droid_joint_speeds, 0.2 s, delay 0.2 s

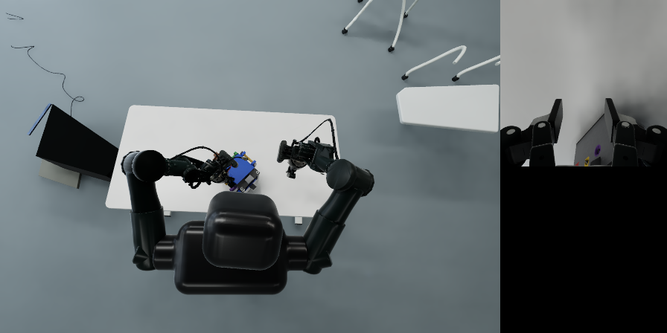R joints 112 -29 -53 85 -102 18 32, 378 -232 171, 9 10 -99, -98 19 -7, 45. L joints -113 11 34 -101 31 -18 22, 320 55 172, 17 -16 -97, -69 -73 0, 25. Camera 10 -45 1283, 31 0 -95, 2 -100 1

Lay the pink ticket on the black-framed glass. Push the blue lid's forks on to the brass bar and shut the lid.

[0.00, 0.00, 0.00, 0.00, 0.00, 0.00, 0.00, 0.48, 0.10, 0.01, 0.05, -0.15, 0.12, 0.33, 0.08, 0.75]
